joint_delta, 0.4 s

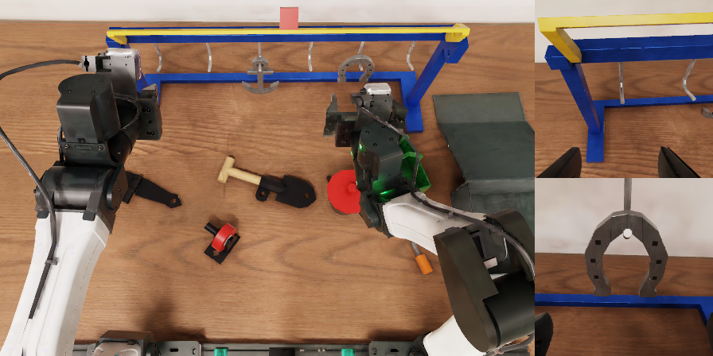R joints 21 102 41 46 18 4, 461 -143 162, 97 1 -25, 1 -100 3, 95. L joints -4 72 62 -19 0 -1, 404 232 291, 86 -4 -51, -4 -100 1, 45. Camera 42 35 898, 34 -1 -94, 0 -100 0

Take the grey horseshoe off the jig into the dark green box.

R498507523509497508501 L500500500500500500501
